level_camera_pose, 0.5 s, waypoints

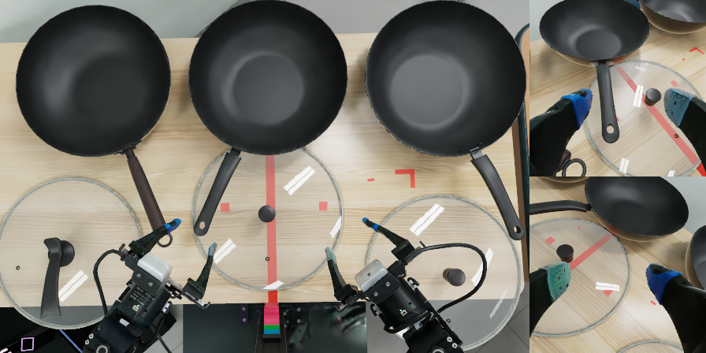R 126 638 -44, -51 43 74, 76 -18 63, 69. L -127 638 -42, 51 37 77, 85 -7 -53, 67. Camera 851, -2 100 9, 100 2 0
R531660239449543574576482563069 L468660239551537577585493447067

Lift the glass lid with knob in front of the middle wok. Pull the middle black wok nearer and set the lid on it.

R509681245441567544556495583066 L471674255536581546589485458066
